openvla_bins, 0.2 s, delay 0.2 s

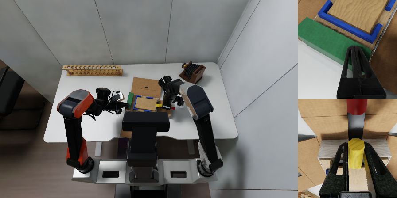R 92 44 1028, -19 44 88, -17 87 -47, 17. L -132 36 1020, 78 -1 62, 35 83 -43, 0. Camera 986, -1 -48 -88

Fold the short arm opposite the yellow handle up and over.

128 128 128 128 128 128 0 128 128 128 129 129 128 0
